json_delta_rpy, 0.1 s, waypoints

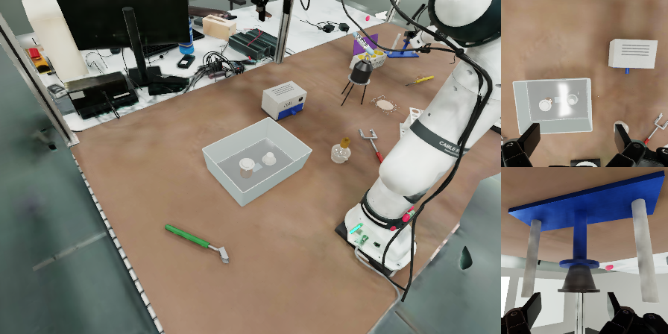R 605 -755 135, 60 -68 -42, 74 67 -2, 80. L 541 537 486, -3 -4 -100, -3 -100 5, 89. Camera -57 1133 788, 48 -45 -76, -62 -78 7

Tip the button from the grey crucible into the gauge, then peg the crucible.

{"right": {"position": {"x": 10.2, "y": -10.1, "z": -11.0}, "rotation": {"roll": 2.0, "pitch": 0.1, "yaw": -0.2}}}
